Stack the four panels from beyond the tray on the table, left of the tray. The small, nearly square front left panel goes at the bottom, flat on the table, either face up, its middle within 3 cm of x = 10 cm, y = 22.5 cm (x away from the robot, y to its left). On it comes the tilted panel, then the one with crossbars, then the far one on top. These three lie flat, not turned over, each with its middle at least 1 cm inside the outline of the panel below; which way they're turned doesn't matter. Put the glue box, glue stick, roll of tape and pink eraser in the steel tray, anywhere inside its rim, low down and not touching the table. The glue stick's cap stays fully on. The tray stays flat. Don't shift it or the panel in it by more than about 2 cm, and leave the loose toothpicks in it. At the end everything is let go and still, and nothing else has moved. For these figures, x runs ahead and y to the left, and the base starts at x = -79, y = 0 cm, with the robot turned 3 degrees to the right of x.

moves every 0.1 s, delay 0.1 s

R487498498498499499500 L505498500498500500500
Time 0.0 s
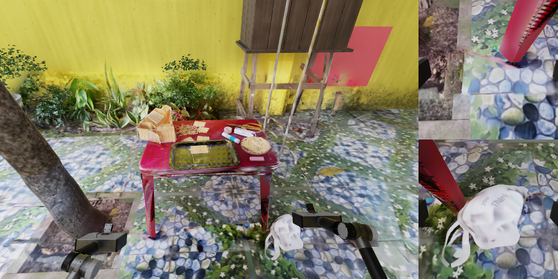C534 R603695392499570572600500502082e609654250 L397704375500569572600500500082e392657232 E500534

R473501493495497499500 L512497497496499499500
R452498491491494499500 L521493497492499499500
R440497488487493497500 L527490497489498499500
R433494489486491497500 L533485499486497498500
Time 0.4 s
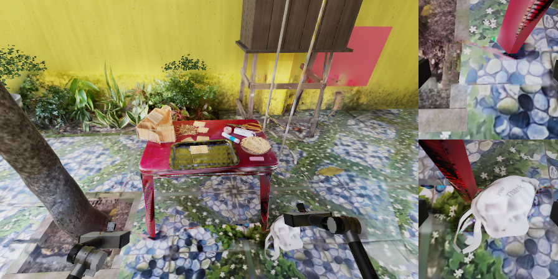C534 R589694389498577564600497507082e604654255 L402703374498576565600500502082e395657237 E500534

R432494490485490497500 L535485498483497498500
R434492490484489496500 L535484499482497498500
R433492490483488496500 L534483501482497498500
R433492490483489496500 L534484501483497498500e511483552
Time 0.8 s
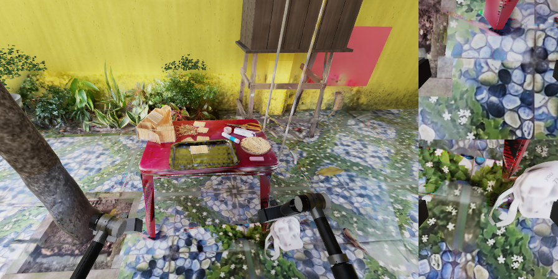C534 R558690383494591540597495526082e588647272 L416696373497592539600500509082e407652259 E500534

R432492489483489495500 L534484500483496498500e506480552
R433492489484489496500 L533483500483497498500
R434491489484489496500 L534484499482497498500
R435491488485490496500 L531485500486498498500
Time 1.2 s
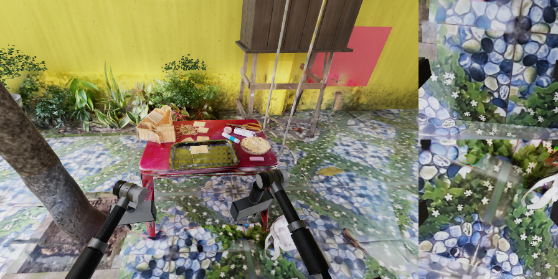C534 R533688379495598518592497540082e573636287 L429690372498599515599500514082e412645277 E500534

R437491489487492497500 L527487500489498499500e502479532
R452494491491494498500e473463523 L519491499493499500500e492485523
R467495493495496498500e483473515 L510494500497500500500
R486498496 L507499499
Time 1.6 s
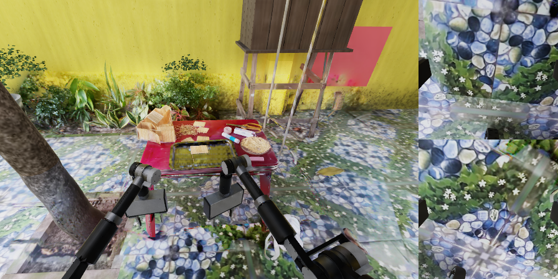C534 R510684375498600502587501550082e559620298 L438684373499600502598500517082e415636290 E500534

R496501497 L503502499e497499502
R501503497 L502502497
R501503497 L501502497
R500503497 L501503498
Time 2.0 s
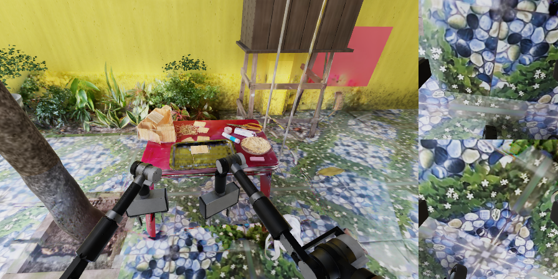C534 R508684375499600501586500551082e557616300 L439684373500600500598500518082e415635291 E500534

R500503497 L501503498
R500503497 L502502497
R500502497 L502502497
R500502497 L502503498
R501503497 L502503498
R501503497 L502502497
R500503497 L502502497
R500503497 L502503498
R500496497e500494499 L501496498e500493500
R500489497e500487499 L501488497e500486499
R501485497e500483499 L502485497e501483499
R501485497e500484499 L502485498e501483500
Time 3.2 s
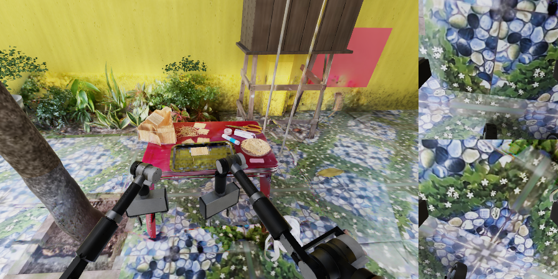C534 R509688373499600501586500550082e558621298 L440689371500600500598500518082e416640289 E500534

R500485497e500483499 L502485498e501483500
R500485497e500483499 L502485498e501483499
R500485497e500483499 L502484497e501483499
R500485497e500483499 L501484497e500483499
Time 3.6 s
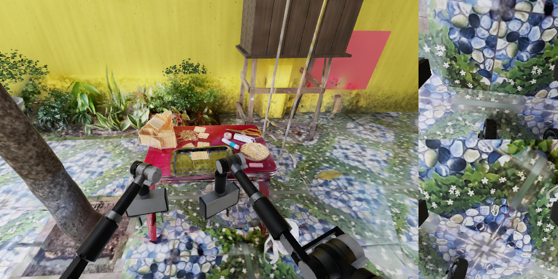C534 R508685377499600501587500550082e557618301 L440686375500600500599500517082e414637293 E500534

R500485497e500483499 L501485498e500483499
R500485497e500483499 L502485498e501482500
R501486497e500484499 L502485497e501483499
R501485497e500484499 L502485497e501483499
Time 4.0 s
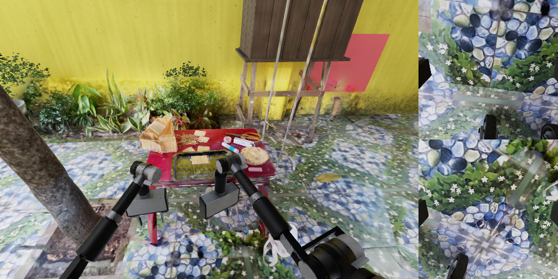C532 R506681380499600501586500552082e556614305 L438681377500600500598500519082e414633294 E500534

R500485497e500483499 L502485498e501483499
R500486497e500483499 L502485498e501482500
R500485497e500483499 L502485497e500483499
R500485497e500483499 L501485497e500483499
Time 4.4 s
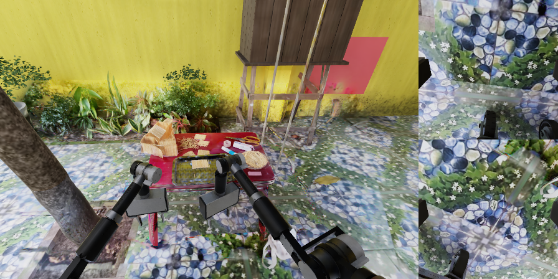C534 R512686376499600501586500551082e561619301 L444687374500600500598500518082e419638292 E500534

R500485497e500484499 L501485498e501483499
R501485497e500484499 L502484498e501482500
R501485497e500483498 L502484498e501482499
R500485496e499483499 L502485498e501482499
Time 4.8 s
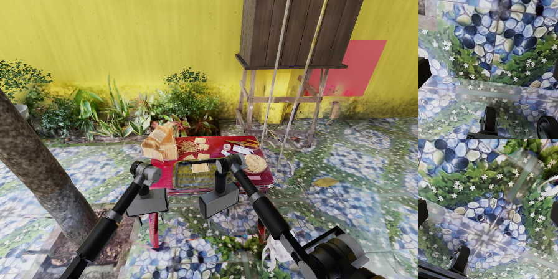C533 R508684376499600501586500551082e557617301 L439684373500600500598500518082e415636291 E500534

R500485497e500483499 L502485497e500483499
R500486497e500483499 L502485497e500483499
R500485497e500483499 L501485498e501483499
R500485497e500484499 L501485498e501483499
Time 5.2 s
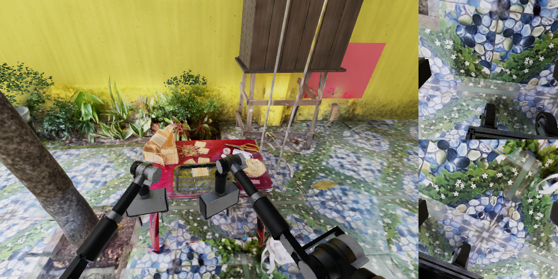C534 R511690376499600501586500551082e561623301 L443691373500600500598500519082e419642291 E500534

R500486497e500484499 L502485497e501483499
R500486497e500484499 L502485497e501483499
R501485497e500483499 L502485497e500483500
R501485497e500483499 L502484498e500482500
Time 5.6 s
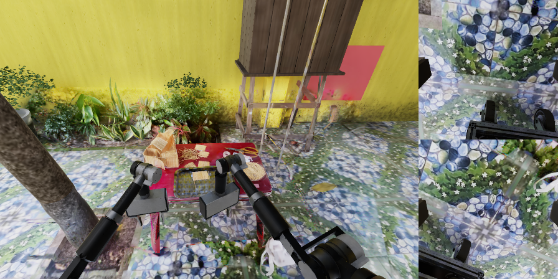C533 R511679375499600501587500550082e559612299 L442680373500600501598500517082e417631291 E500534

R500485497e499483499 L501484498e501482500
R500485497e499483499 L502485498e501483499
R500485497e500483499 L502485497e501483499
R500485496e500483499 L502485497e501483499
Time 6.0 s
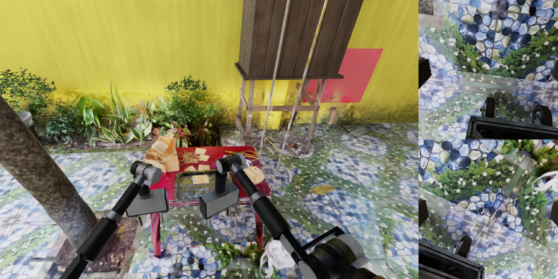C534 R508686378499600501587500550082e557619302 L440687375500600500598500517082e415638293 E500534

R500485497e500483499 L502485498e501483500
R500485497e500483499 L501485498e500483500
R500485497e500484499 L501485497e500483499
R501485497e500483499 L502485497e501483499
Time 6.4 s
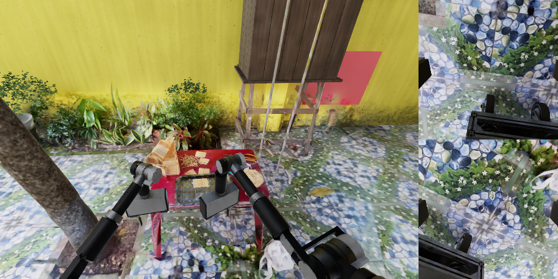C534 R509685376499600501587500550082e557618300 L440685374500600500599500517082e414636292 E500534

R500486497e500484499 L502485498e501483499
R500485497e500483499 L502485498e501483500
R500486496e500484499 L502485497e501483499
R500485497e500483499 L502484497e501482499
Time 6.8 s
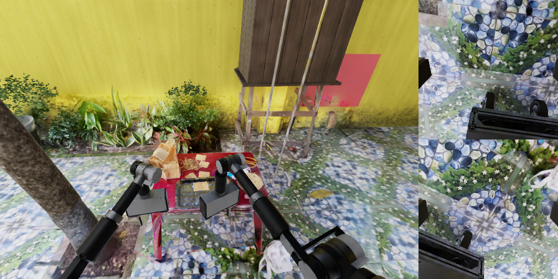C534 R509684376499600501587500549082e557617299 L441685375500600500599500516082e414636293 E500534

R501485497e500483499 L502485498e501482500
R500485497e500483499 L501485498e500483499
R500486497e499483499 L501485497e500483499
R501486497e500484499 L502485497e501483499
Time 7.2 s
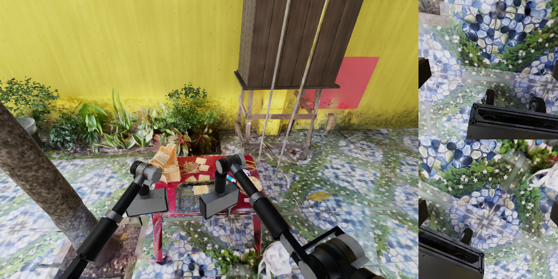C534 R510685377499600501586500550082e559618301 L441686375500600500598500518082e416637293 E500534

R500485496e500484499 L502484498e501483500
R500485497e500483499 L502485498e501482500
R500485497e500483499 L502485497e501483499
R501489497e500488499 L502489497e501487499
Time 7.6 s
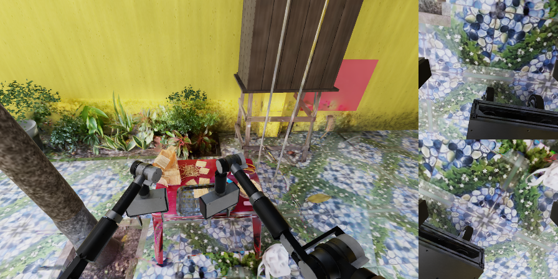C533 R511681374499600501586500550082e560615298 L443682371500600500598500518082e418633289 E500534

R501497497e500495499 L502496498e501494500
R500502497e500498499 L502501498e500497499
R500502497e499498499 L501502497e500498499
R500502497e499498499 L501502497e501498499
R500503497e500498499 L502502498e501497499
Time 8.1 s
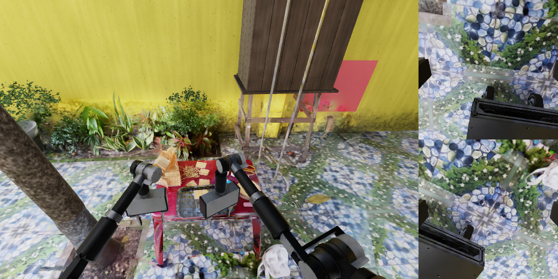C534 R511680378499600501586500551082e561613303 L443680375500600500598500518082e418632293 E500534

R500503497 L502502498
R500503497 L502502498
R500502497 L502502497
R500502497 L502502497
R500503497 L501502498
R500502497 L501502498
R501502496 L502503497
R501503497 L502503497
R500503498 L502502498
R500502497 L502502498
R500502496 L502502497
R500502497 L501502497
R501503497 L501502498
R501503497 L502502498 B505500500
R500503497 L502502498 B510500499
R500502497 L502502497 B515500499
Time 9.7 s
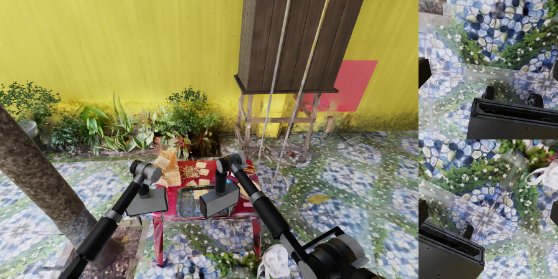C534 R511680378499600501586500550082e561613304 L443680376500600501598500518082e418632294 E500534

R500502497 L502502497 B519500498
R500503497 L501501498 B520500498
R500502497 B520500498
R501502497 L501501499 B520500498
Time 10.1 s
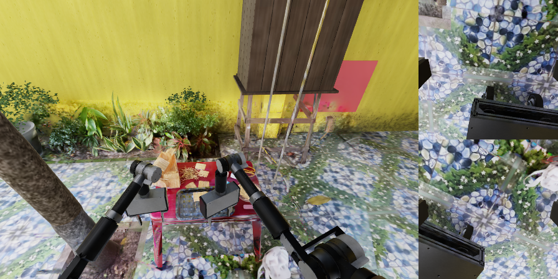C534 R509686378499600501587500550082e558619302 L441686376500600501598500517082e415638294 E500534

R501502497 L501502499 B520500498
R500503497 L501502499 B520500498
R500503497 L501501498 B520500498
R500502496 L501501498 B520500498
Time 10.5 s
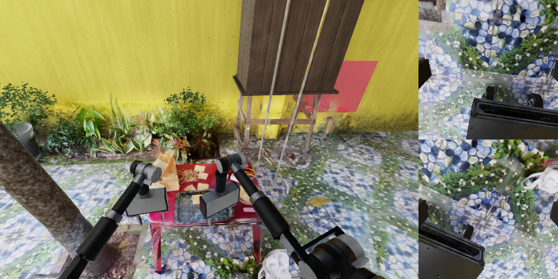C534 R513689381499600501586500550082e562622305 L444689378500600501598500518082e420641296 E500534

R500502497 L501501499 B519500498
R500503497 L501501499 B519500497
R501503497 L501501498 B519500498
R501503497 L501501498 B520500498
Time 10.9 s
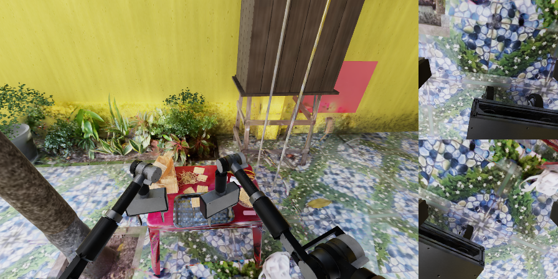C534 R508684381499600501586500550082e557618306 L440685378500600501598500518082e415636297 E500534

R500502497 B520500498
R500502497 B520500498
R500502498 B520500497
R500502498 B520499498
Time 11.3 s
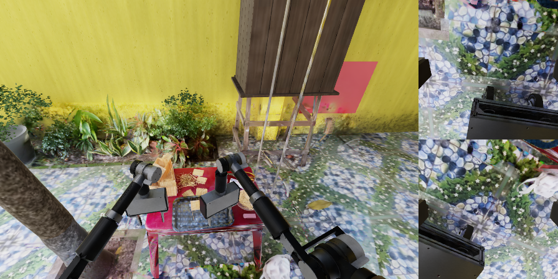C534 R510684378499600501587500550082e559618302 L441685375500600500598500518082e416636294 E500534

R500501498 B520499498
B520499498
B520499498
B520500498
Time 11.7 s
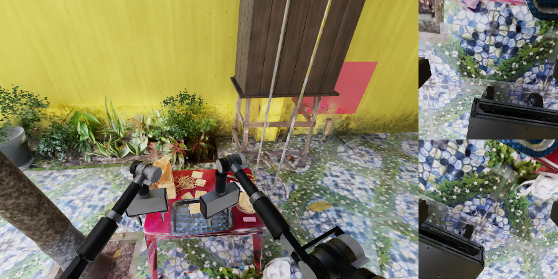C534 R511687378499600501587500550082e559620303 L442687376500600500598500517082e417639294 E500534

B520500498
B520500497
B520499497
B520499498
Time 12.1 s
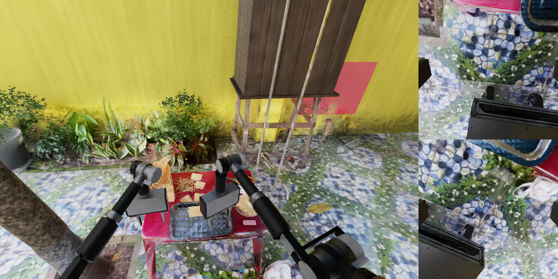C534 R508687377499600501586500550082e557620302 L439688374500600500598500518082e414639293 E500534

B520499498
B520499498
B520500498
B519500498
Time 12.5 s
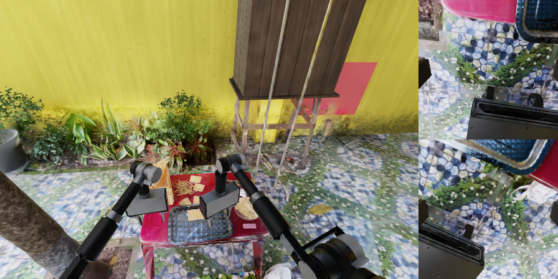C534 R511679377499600501586500550082e560612302 L443679375500600500598500518082e418631293 E500534

B519500498
B519499498
B520499497
B520499497
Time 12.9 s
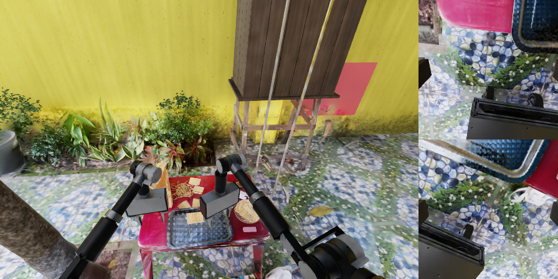C533 R510685377499600501587500549082e558619301 L441686376500600500599500517082e415637294 E500534

B520499498
B520499498
B520499498
B520500498
